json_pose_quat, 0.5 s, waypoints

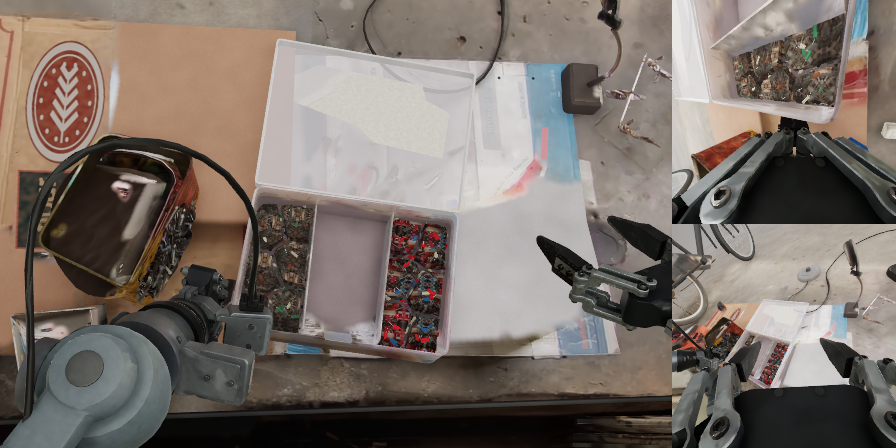R 503 -262 225, 70 41 -59, 32 -91 -26, 83. L 509 54 13, 50 -25 -83, -83 12 -54, 0. Camera 292 2 849, 33 -8 -94, -1 -100 8
{"right": {"position": [0.503, -0.262, 0.225], "rotation": [0.190, -0.886, -0.091, -0.413], "gripper": 0.083}, "left": {"position": [0.509, 0.054, 0.013], "rotation": [0.119, -0.606, 0.739, -0.269], "gripper": 0.000}}

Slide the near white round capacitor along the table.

{"right": {"position": [0.504, -0.262, 0.225], "rotation": [0.195, -0.885, -0.087, -0.414], "gripper": 0.082}, "left": {"position": [0.493, 0.057, 0.012], "rotation": [0.112, -0.609, 0.743, -0.253]}}
